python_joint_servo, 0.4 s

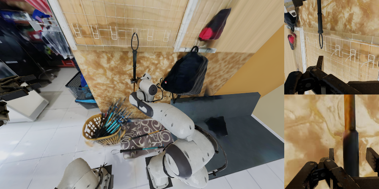R joints 15 -15 0 -128 12 183 -14, 648 -110 986, 90 24 -36, -25 97 0, 55. L joints -48 -76 41 -118 -11 125 43, 369 385 1189, 65 -76 -5, 76 65 -2, 88. Camera -30 -20 1462, 68 -18 -71, -18 -98 9
right.servo_j([0.265, -0.255, 0.001, -2.242, 0.210, 3.203, -0.251])
right.gripper.move(0.055)
left.servo_j([-0.834, -1.327, 0.715, -2.063, -0.186, 2.186, 0.756])
left.gripper.move(0.088)

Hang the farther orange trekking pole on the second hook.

right.servo_j([0.276, -0.513, -0.024, -2.424, 0.207, 3.068, -0.295])
